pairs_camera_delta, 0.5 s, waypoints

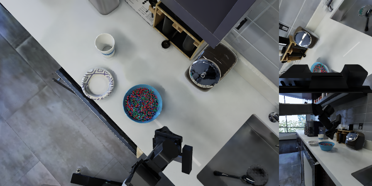R 96 152 830, 52 -35 78, 6 92 38, 38. Camera 1178, 0 -19 -98

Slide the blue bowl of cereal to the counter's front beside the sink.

position x=-70 y=-16 z=+52 rotation rx=-3.0 ry=-8.8 rz=-4.2 grip=-1
